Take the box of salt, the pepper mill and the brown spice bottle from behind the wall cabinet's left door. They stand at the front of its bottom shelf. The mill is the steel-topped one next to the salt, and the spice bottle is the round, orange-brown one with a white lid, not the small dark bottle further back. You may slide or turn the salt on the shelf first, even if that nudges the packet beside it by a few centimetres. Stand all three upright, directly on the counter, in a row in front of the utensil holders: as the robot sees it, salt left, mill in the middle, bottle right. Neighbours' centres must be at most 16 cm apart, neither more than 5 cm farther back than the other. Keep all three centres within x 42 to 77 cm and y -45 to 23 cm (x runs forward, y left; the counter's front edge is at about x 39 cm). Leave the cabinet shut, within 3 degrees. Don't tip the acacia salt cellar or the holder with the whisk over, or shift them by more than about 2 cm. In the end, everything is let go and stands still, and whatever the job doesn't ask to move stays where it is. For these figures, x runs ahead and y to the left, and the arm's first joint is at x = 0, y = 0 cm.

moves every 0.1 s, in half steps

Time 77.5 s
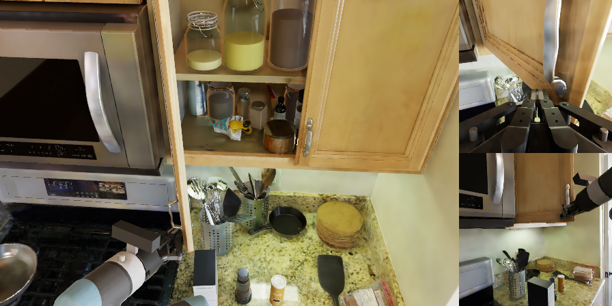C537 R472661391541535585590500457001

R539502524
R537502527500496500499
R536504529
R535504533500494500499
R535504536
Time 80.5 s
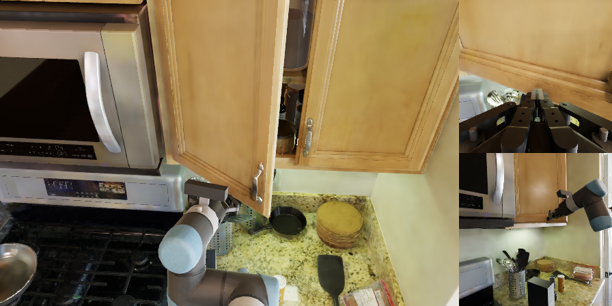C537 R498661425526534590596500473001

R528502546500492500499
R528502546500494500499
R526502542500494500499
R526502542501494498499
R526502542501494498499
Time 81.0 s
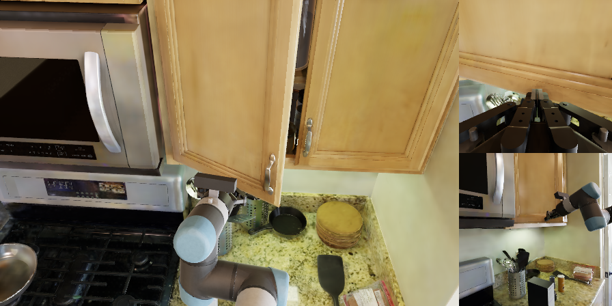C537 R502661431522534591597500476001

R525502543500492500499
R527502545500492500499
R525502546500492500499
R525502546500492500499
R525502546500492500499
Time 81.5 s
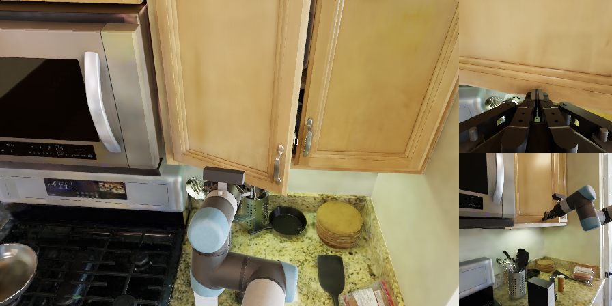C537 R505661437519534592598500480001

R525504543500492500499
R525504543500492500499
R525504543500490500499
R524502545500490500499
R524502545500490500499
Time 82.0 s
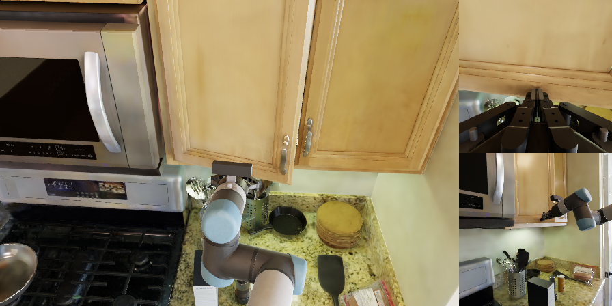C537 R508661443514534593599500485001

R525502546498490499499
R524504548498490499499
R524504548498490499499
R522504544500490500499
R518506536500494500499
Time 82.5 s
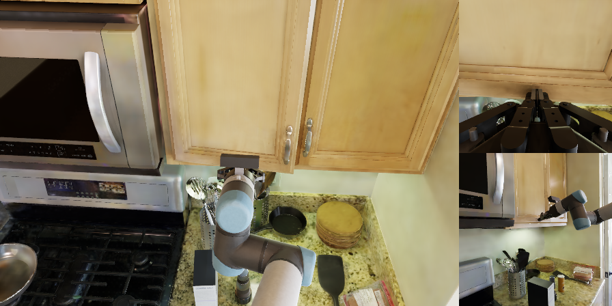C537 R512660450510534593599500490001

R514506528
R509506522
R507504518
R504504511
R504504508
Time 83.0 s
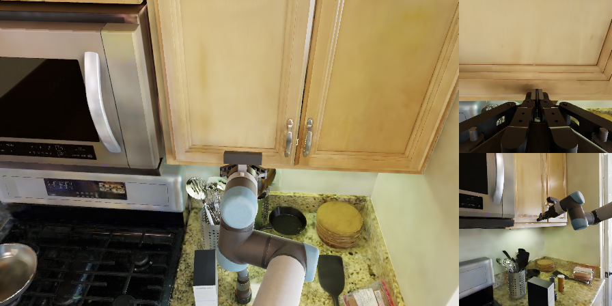C537 R513660453509534594600500491001

R501484476500500500540
R496464445500500500540
R493438405500500500540
R490420376500500500540
R492434394499500502540
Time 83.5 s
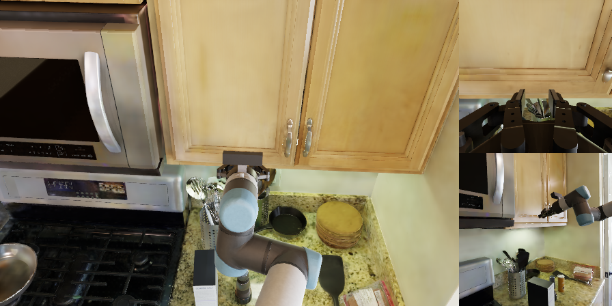C537 R512654444509534594600500491037

R494454421499500502540
R497476453499500502540
R499492477498500499540
R500498490498500499529
R501502496498500499514
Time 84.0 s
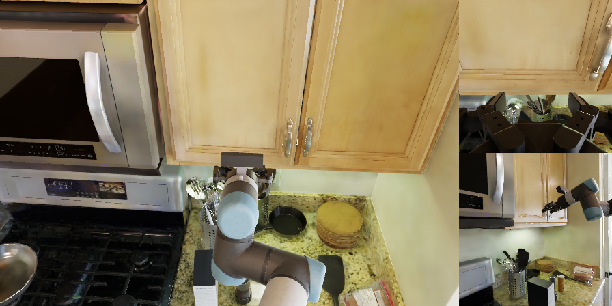C537 R511649436509534594600500491082

R501504498
R501504498
hold
hold
hold
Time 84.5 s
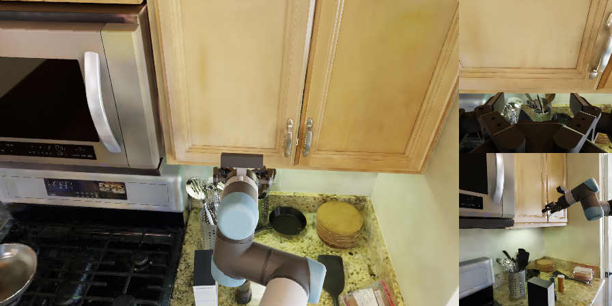C537 R511649436509535593600500491085

hold
hold
hold
hold
hold
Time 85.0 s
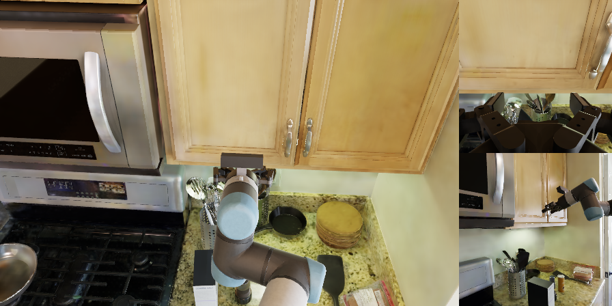C537 R511649436509535593600500491085

hold
hold
hold
hold
hold
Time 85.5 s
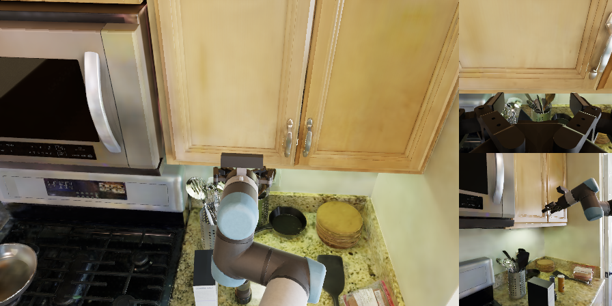C537 R511649436509535593600500491085

done
